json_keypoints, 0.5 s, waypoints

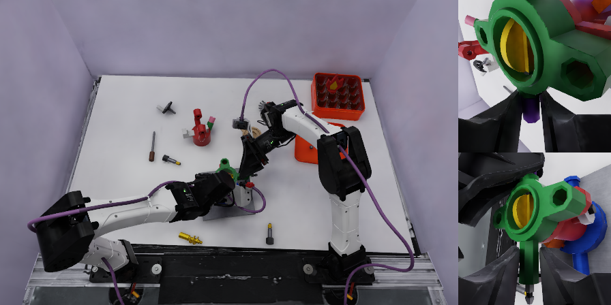R 259 -27 130, -43 83 -35, 69 6 -72, 20. L 244 73 120, 70 -24 -68, -71 -6 -70, 17. Camera -166 15 965, 51 0 -86, 0 -100 0
{"right": {"points": [311.1, -126.6, 172.6, 245.1, -28.3, 144.5, 272.9, -26.0, 115.8]}, "left": {"points": [160.0, 100.8, 201.3, 230.5, 71.3, 106.9, 256.6, 73.7, 133.0]}}

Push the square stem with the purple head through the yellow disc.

{"right": {"points": [319.3, -122.1, 173.6, 249.1, -27.7, 143.9, 274.0, -24.0, 118.4]}, "left": {"points": [155.5, 95.1, 201.7, 234.6, 70.2, 114.4, 248.5, 72.5, 128.6]}}
